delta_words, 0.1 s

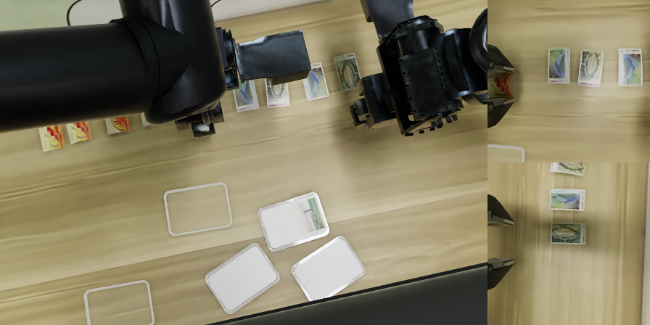R 172 847 217, -1 100 5, 97 0 24, 38. L -55 851 221, 1 100 0, 20 -1 -98, 29. Camera 897, 0 98 18, 100 0 0

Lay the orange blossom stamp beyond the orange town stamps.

R left 11 down 3 near 33 tipnear 1 ccw 1 open 1 L left 16 down 15 away 18 tipaway 0 close 1
